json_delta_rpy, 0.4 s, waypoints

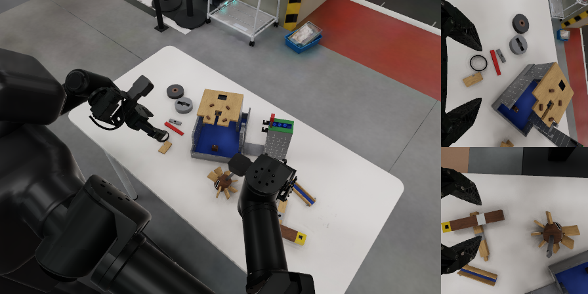R 375 -349 86, 0 1 -100, 100 8 0, 69. L 396 118 104, 55 -15 -82, -25 -97 0, 95. Camera 17 -490 976, 42 37 -83, 65 -76 -1

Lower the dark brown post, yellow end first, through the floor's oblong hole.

{"right": {"position": {"x": -13.4, "y": 22.5, "z": -10.2}, "rotation": {"roll": -1.7, "pitch": 0.7, "yaw": 8.6}, "grip": 0.53}, "left": {"rotation": {"roll": -0.1, "pitch": 0.0, "yaw": 0.0}}}
